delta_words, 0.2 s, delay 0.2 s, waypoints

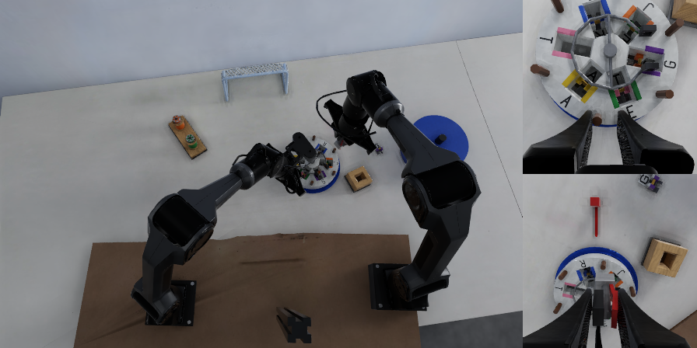R 205 847 392, -1 100 3, 61 3 -79, 21. L 74 940 330, 31 93 20, 55 -1 -83, 24. Camera 991, -1 95 33, 100 1 0

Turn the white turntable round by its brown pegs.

R down 1 tipaway 0 close 11 L right 37 up 6 near 31 tipaway 1 ccw 21 tipright 1 close 1
